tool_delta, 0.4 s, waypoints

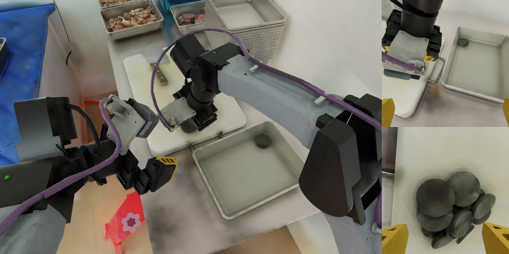R -6 492 397, -22 93 28, -58 -36 73, 62. L -71 375 229, 68 48 55, 64 -3 -77, 93. Camera 593, -1 81 58, 100 1 0

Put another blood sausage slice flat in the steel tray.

R505489550503504519501 L500500500
